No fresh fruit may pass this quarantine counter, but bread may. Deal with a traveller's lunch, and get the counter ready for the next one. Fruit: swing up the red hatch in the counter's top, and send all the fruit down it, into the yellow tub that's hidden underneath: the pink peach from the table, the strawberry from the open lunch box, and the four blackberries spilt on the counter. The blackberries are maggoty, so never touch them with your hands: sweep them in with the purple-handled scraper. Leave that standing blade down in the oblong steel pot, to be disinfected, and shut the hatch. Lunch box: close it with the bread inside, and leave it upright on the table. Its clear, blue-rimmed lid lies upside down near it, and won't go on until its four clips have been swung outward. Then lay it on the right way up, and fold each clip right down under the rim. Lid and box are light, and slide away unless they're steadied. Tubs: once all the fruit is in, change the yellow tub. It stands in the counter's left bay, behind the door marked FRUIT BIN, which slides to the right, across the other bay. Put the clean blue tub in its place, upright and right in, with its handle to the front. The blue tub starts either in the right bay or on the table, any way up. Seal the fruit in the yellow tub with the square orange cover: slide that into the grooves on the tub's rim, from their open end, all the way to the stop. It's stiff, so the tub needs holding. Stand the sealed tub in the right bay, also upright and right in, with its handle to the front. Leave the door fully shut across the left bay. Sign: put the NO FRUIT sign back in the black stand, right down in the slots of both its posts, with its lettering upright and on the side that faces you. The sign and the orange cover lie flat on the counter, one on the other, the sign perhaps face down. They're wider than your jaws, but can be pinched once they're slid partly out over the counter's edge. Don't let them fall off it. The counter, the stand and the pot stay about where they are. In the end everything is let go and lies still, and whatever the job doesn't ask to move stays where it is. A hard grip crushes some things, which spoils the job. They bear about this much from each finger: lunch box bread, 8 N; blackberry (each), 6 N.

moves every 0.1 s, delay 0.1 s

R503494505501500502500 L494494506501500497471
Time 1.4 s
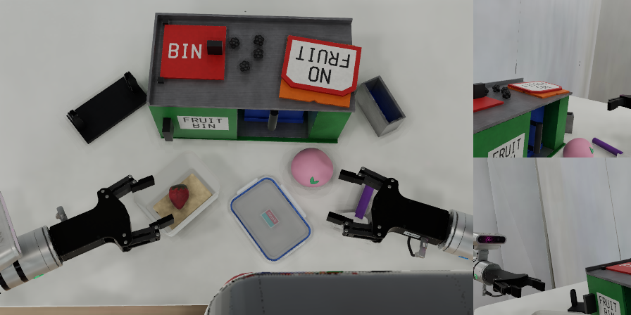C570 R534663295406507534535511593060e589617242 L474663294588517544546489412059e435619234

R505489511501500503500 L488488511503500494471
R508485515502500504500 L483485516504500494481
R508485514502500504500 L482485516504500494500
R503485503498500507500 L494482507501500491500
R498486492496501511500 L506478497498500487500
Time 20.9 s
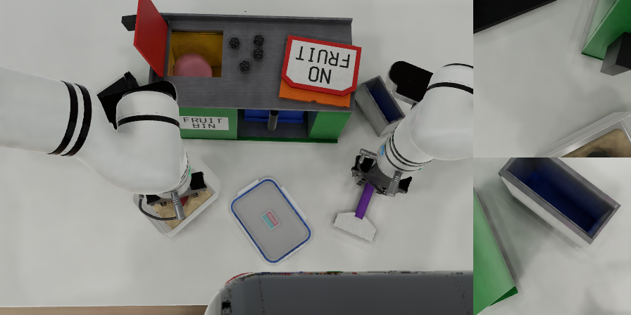C570 R555695307501600504591501458029e587575287 L478687301497600508596500527045e443567289

hold
hold
hold
R500500500499500500478 L501501500500500500479
R500500500499500500478 L501501500500500500479
R500500500500500500486 L500500500500500500485
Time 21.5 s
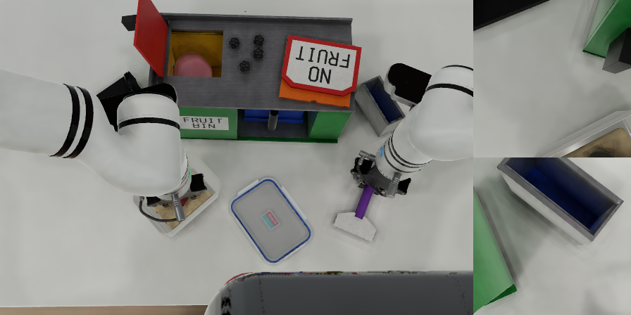C570 R555695307501600503591500458018e587575287 L478687301497600508596500527034e443568289

R500500499500500500494 L500500500501500500495
R500500499500499500494 L500500500501500500495
R500500500500500500494
L499500500500500500506
hold
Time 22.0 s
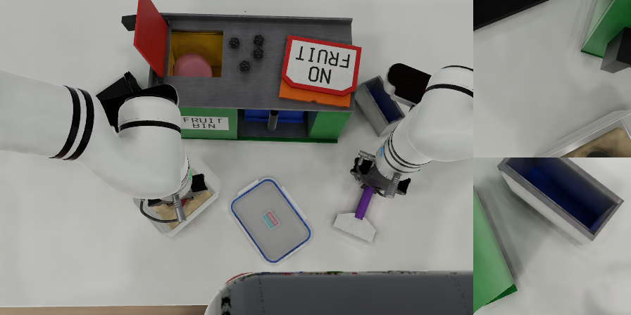C570 R555695307501600503591500458014e587575287 L478687301498600509596500527029e443567289

R500491500 L500483502
R500482500 L500467505501501501500
R500480503 L504454523505502501500
R501482503 L507449536507501501500
R501490502 L509449546507500500500
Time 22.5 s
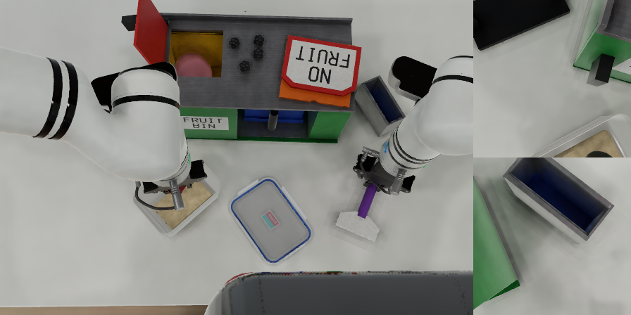C570 R555689307501600503591500458014e589572288 L479674305497599512597500525029e442559290

R500496502 L508451548507499499500
L507463553508499499500
L508473557508499500500
L510492559507498500500
L515505558505499499500
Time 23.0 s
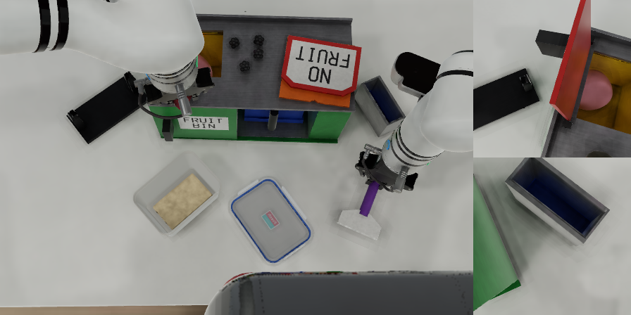C570 R555688307501600503591500458015e589570288 L482656333497597525597497526029e444551289

L513511544503500499500
L511510531
L507506514
L505503502
L504501498
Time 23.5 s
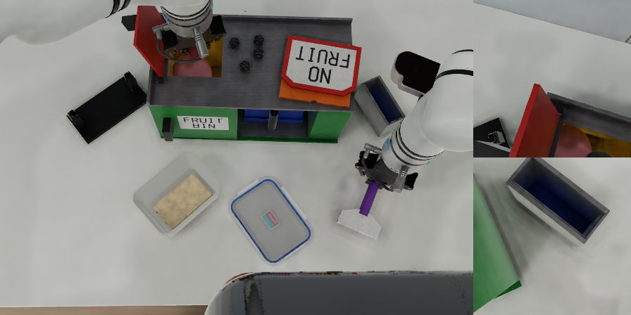C570 R555688307501600503591500458015e589570288 L486658351497596529596495526029e454561291

L502499500
L502499500
L502499500
hold
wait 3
R492493502507499505490 L500500500501500500519
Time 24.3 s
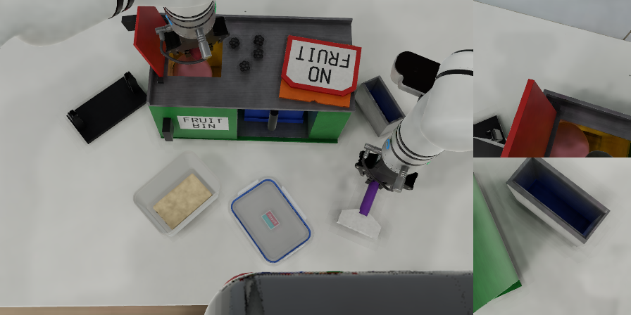C570 R555688307501600503591500458015e590570287 L486658350498596529596495526029e455561291

R483486504514499510490 L500500500501500500519
R477479506521498514490 L499500500500500500513
R474475508526498516490 L498500501
R470473507528497518490 L500486496497495497500
R470473506529498519490 L502472491494492494500
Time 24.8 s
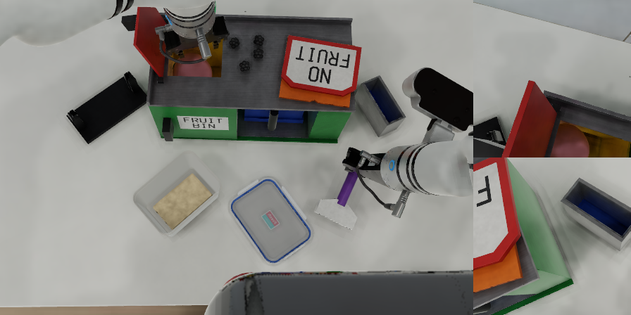C570 R544678310480592534588532464015e602572280 L486658350498596528596494527047e454560291

R470473504528499520490 L503471484490483490500
R469474501527499520490 L505478476486476486500
R470475501526499519490 L506486468485474484500
R470477500525499519490 L505490465485473484500
R471478500524499518490 L505493464485473485500
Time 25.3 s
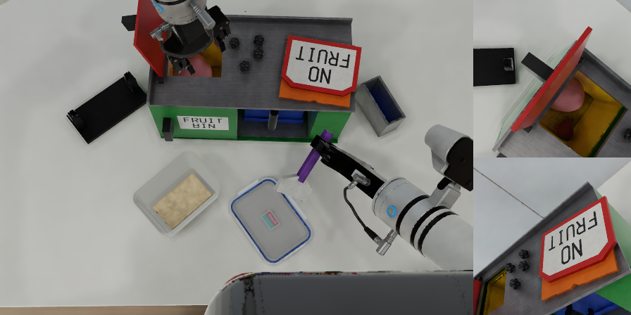C570 R528663315453552571570571494015e614597251 L490647338514599509577484562047e447556290

R472481499524499516490 L506494466486472485500
R479488498516499509490 L503497480492484492500
R481490496513498506490 L502499484494483493500
R485489500511499507490 L507498479491474490500
R491493501507499503490 L505500476490470490500
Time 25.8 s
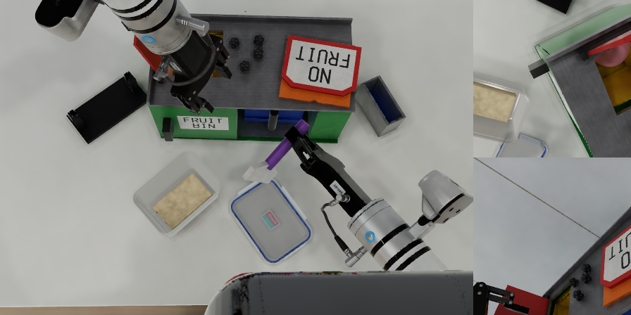C570 R519655316445519582554583517015e606610236 L494645324532595500541486590047e432557287

R494497500 L505500479491469491500
L508502478491470489500
L508504478491470488500
L511509478492470487500
L514511478493471486500
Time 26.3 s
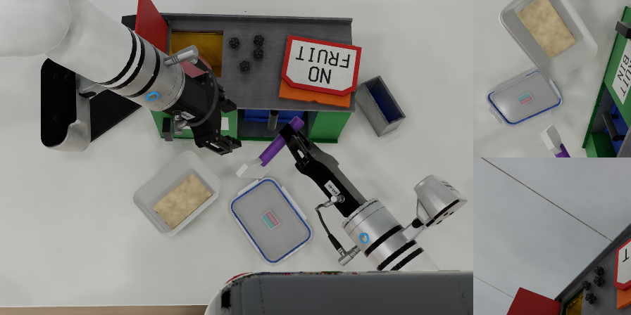C570 R517654316444515582552583521015e604611237 L499645312549587507484502599047e418558280

L515515484494474488500
L516517491496476491500
L516515496499483494500e499531496
L515513497500489496500e500539494
L508509498500494498500
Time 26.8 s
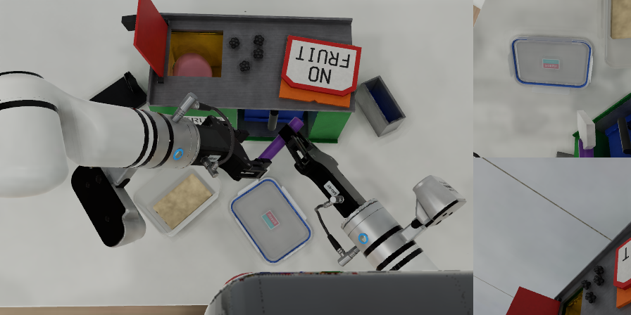C570 R517654316444515582552583521015e604611237 L506653308557579523445516582047e413565275

L503504497
L501500498
hold
hold
L508509502499501500485
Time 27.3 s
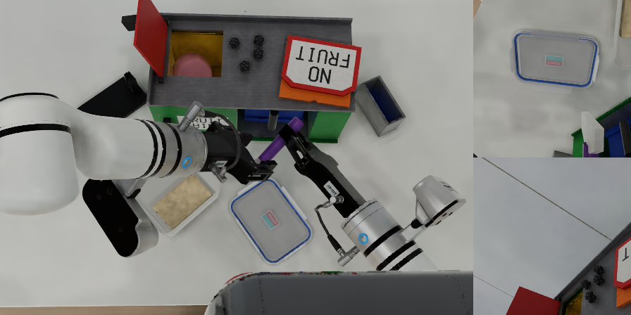C570 R517654316444515582552583521015e604611237 L508654307557578525442516580047e413572274

L514518505499501499485
L517518505500501499490
L515515503
L509508501
L504502499
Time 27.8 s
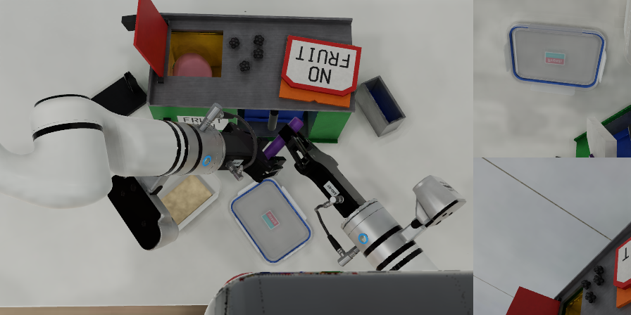C570 R517654316444515582552583521015e604611237 L513661310557578525443517580032e418577276

hold
hold
L501500500500500500475
L501500500500500500475
L501500500500500500485
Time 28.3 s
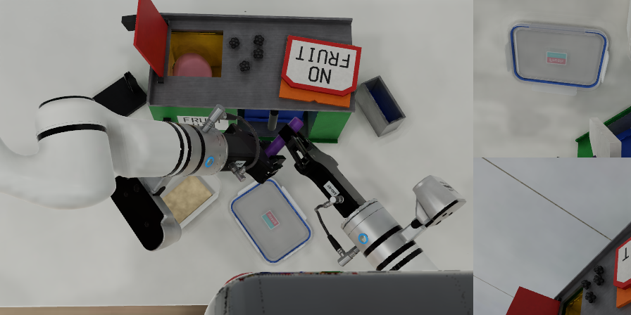C570 R517654316444515582552583521015e604611237 L513662310557578524443517580019e419577277

L501499500500500499494
L501500500500500499494
L501500499500500500494
hold
hold
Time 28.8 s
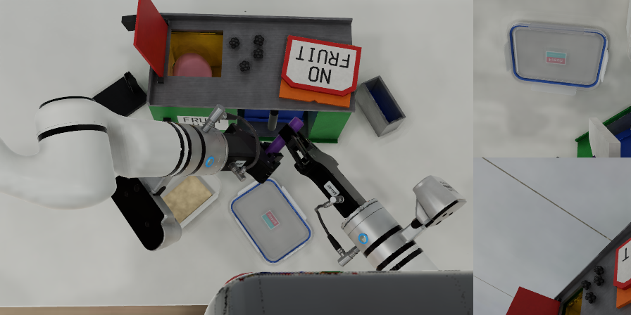C570 R517654316444515582552583521015e604611237 L513662310557578525443517580014e419578277

hold
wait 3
R500500500500500500518
R500500500500500500518
R500500500500500500515
L497500503
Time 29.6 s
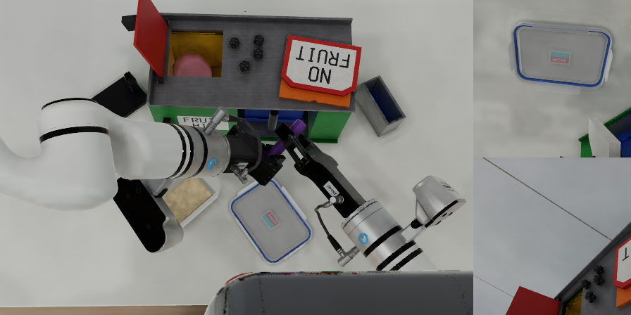C570 R517654316444515582552583521029e604611237 L514661309558578524443517581014e419578277

L497500503
L498500503
L499500502
R511496488499501501500
R522493477497501501500
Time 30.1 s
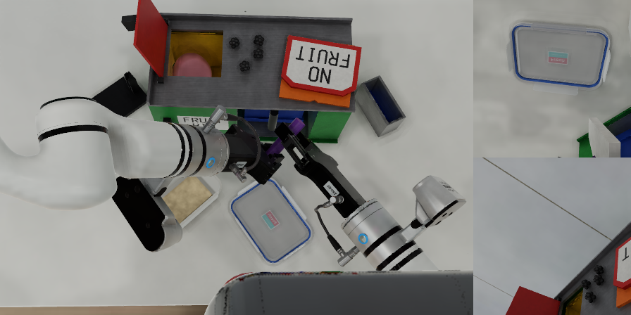C570 R517654315444515582552583520031e605610236 L514662309557578524443517580014e419578277

R535490492485507500500
R541488514477513500500
R525490510482509503500
R504501514478509501500 L494497502507504501490
R494500530473512498500 L489493503515508502490
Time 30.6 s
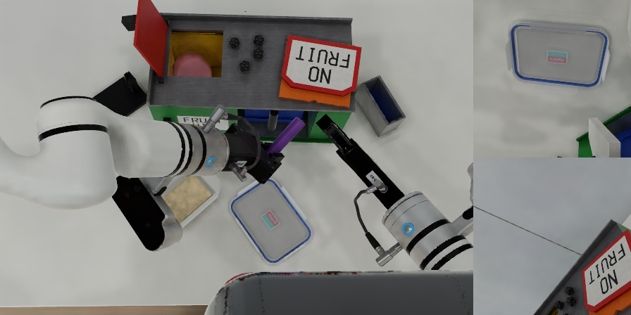C570 R531649316455535582552585492031e613603233 L513661310557578525444515581014e418578276

R481494526466514499500e466489606 L483490504521512503490
R470493512462513498500e446482610 L480488505525514503490
R462481485460512498500e429476603 L479487506526514503490
R458469463459511498500e417469590 L480488504524513503490
R452466447462509499500e411469569 L484491503518510503490
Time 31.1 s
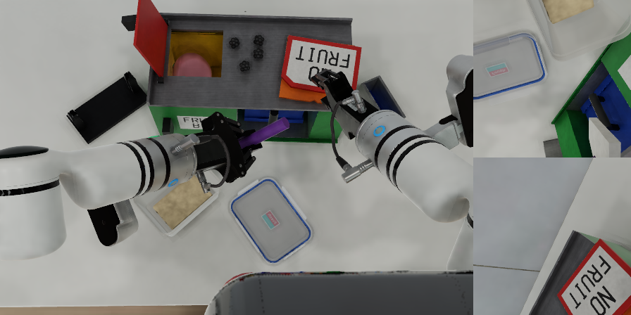C570 R527645326476570567542570442031e599598267 L505655313561567541465476591014e408580265

R452470442465509500500e415469547 L488494502512507502490
R459491464478506502500 L495496500506503500490
R471509489487507502500
R485509498494505502500 L501501498
R493502499e498497502 L502500498
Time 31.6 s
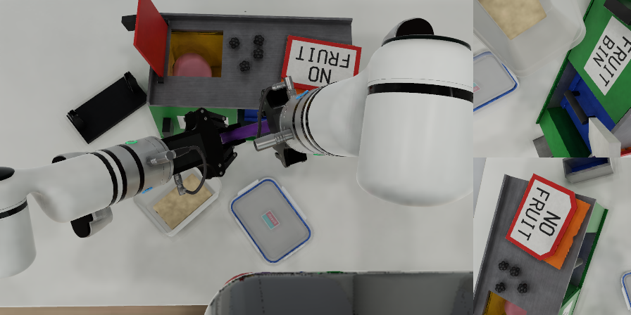C570 R509638310481592534528538412031e570589285 L501653314563562546472462588014e403581258

Re502496502 L502500498
hold
hold
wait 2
R499511504
R497521507499500499500
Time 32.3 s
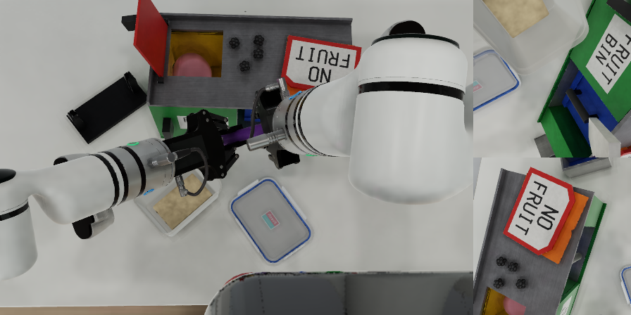C570 R508639310481592534528538412031e570588285 L501653313564562546472462588014e403581258

R497523506
R496519505
R497511502
R498504500
hold
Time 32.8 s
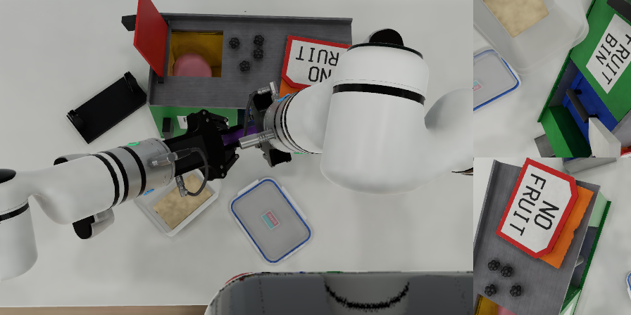C570 R507647313481592533528537411031e570591283 L501653313564562546472462588014e403581258

hold
hold
R500500499500500500477
R500500500500500500477
R500500500500500500484
R500500500500500500494
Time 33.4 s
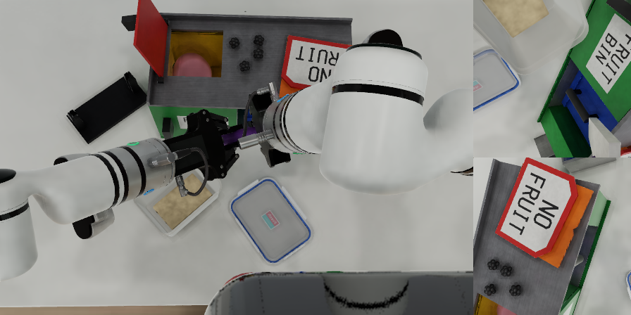C570 R507647313481593533528537411015e570591283 L501653314564562546472462588014e403581258

R500500500500500500494
R500500500500500500494
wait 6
L500500500500500500518
L500500500500500500518
L500500500500500500515
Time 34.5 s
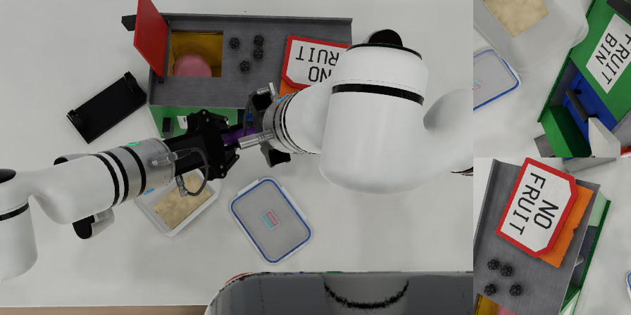C570 R507647313481593533528537411015e570591283 L501653313564562546472462588022e403581258

hold
hold
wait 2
L491491494
L481482487
L464480498512501503500
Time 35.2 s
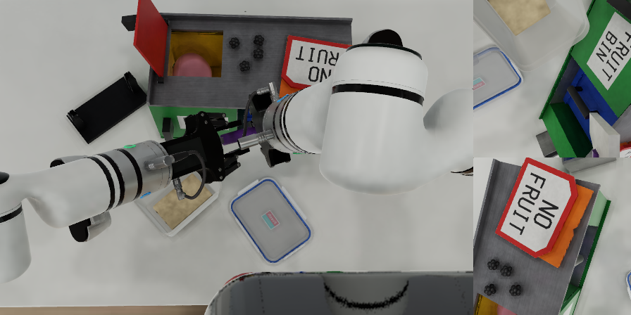C570 R507647313481593533528537411015e570591283 L500650311564561546473462589031e402581255

L454483511523502504500
R502494506502493494490 L449491525526501504500
R504488512504486488490 L449496534526500502500
R505481520508481484490e487466516 L453496538528499502500
R505479523510477482490e487464515 L458496537529500502500
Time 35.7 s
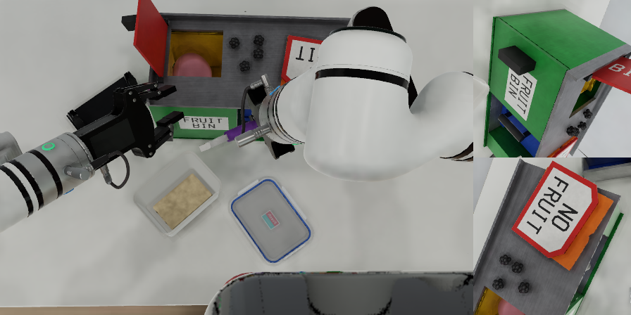C570 R508645316487593534544536418015e568586286 L478642323563541566479427565031e397585234

R505479530512474484490 L463500539529499499500
R505481534513473486490 L466503541530499497500e552559513
R507483539513475486490 L480504533523500496500e546543531
R507483543514476485490 L494501527517501497500
R508487546513476483490 L503496516509502498500
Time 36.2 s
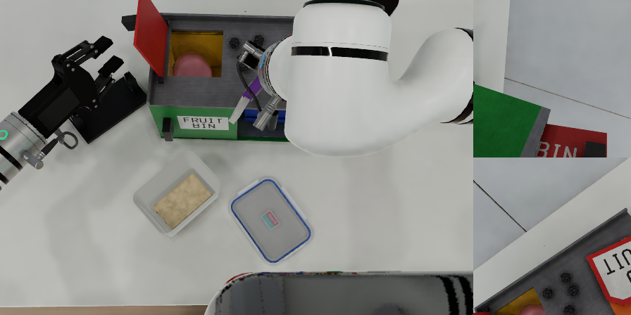C570 R510637331494587549586530458015e567574290 L458644342561507579481405523031e414608233

R507491546513477482490 L504495506503501498500
R505498540512478483490 L503497501
R503505533511477484490
R502505519508483489490
R502503509506489493490
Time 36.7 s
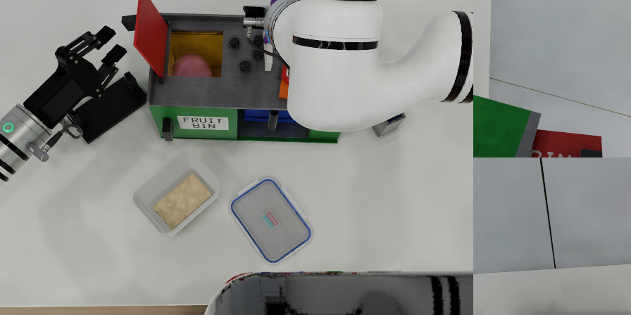C570 R513636350495577564600505503015e569569291 L460643344562501578479404518031e418610239

R500500503503494497490
R500500501
hold
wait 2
R500505501
R501511502
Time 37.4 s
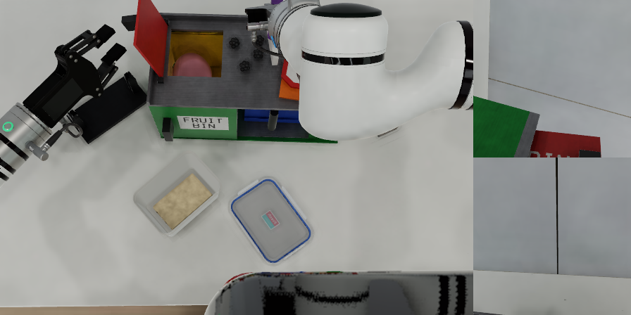C570 R513637351493574566599500510015e570569291 L459643345562501578479404518031e418610240

R501515501
R500513500
R493507499
R487503498
R482500498
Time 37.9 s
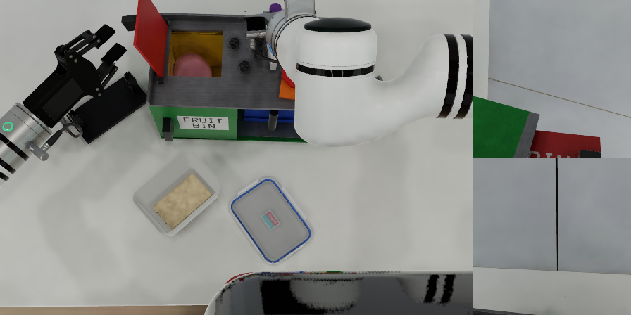C570 R512642352493574566600500510015e569572291 L459643345562501578479404518031e418610240

R482500497
R482500497
R482500497
R482500497
R483500497
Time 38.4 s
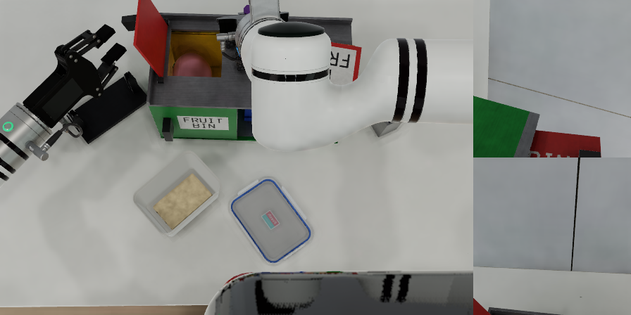C570 R504642351493574567600500510015e561572290 L460643345562501578479404518031e418610240

R482500497
R482500497
R481501497
R482501497
R488500497
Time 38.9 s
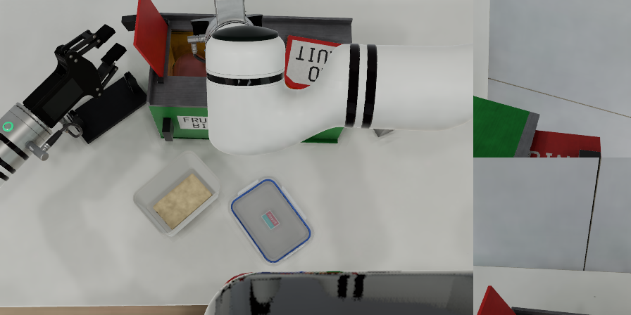C570 R496642351493574567600500510015e553572289 L460643345562501578479404518031e418610240

R495500498
hold
hold
hold
hold
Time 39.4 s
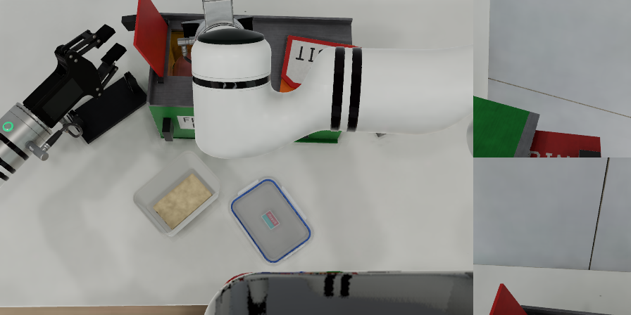C570 R494642350493574566599500510015e551572288 L460643345562501578479404518031e418610240

hold
hold
hold
hold
hold
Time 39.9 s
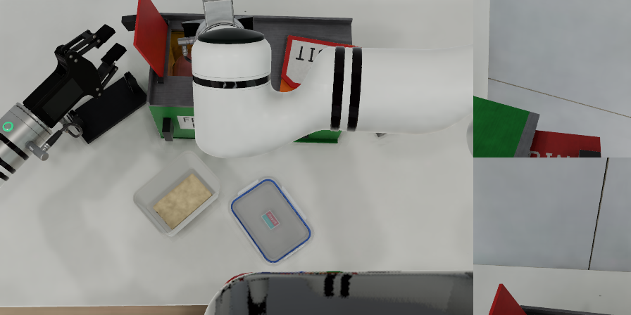C570 R494642350493574566600500510015e552572289 L460643345562501578479404518031e418610240

hold
R509485497501499499490
R519470495501497499490
R541473496502497499490
R559485495502498498490
R568497494501498498490
R567499496500497499490
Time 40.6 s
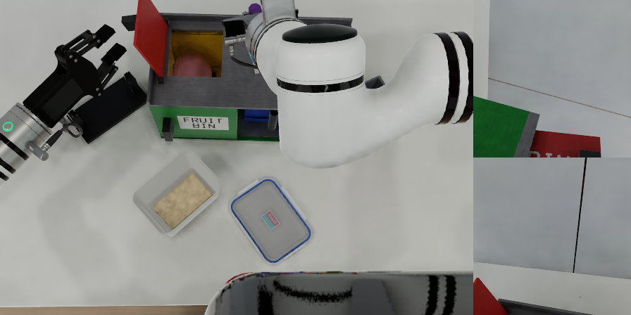C570 R509633345490574567599498517015e570567291 L460643345562501578479404518031e418610240

R568502496500497500490
R568502495500497501490
R568507494501498500490
R568510494
R560524493500497500490
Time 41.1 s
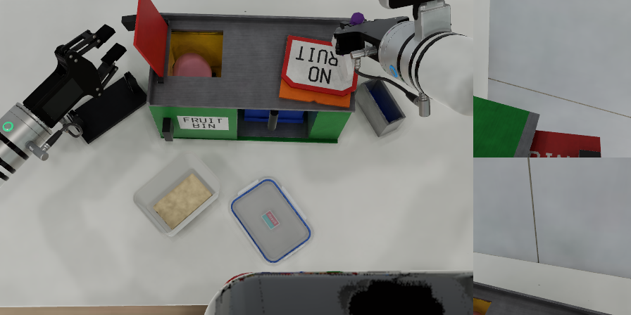C570 R540634342484573567597499524015e603565281 L460643345562501578479404518031e418610240

R553535495499495500490
R540548497498492500490e527503469
R527552501498489501490e514506482
R513541502498491501490
R506529503499494500490
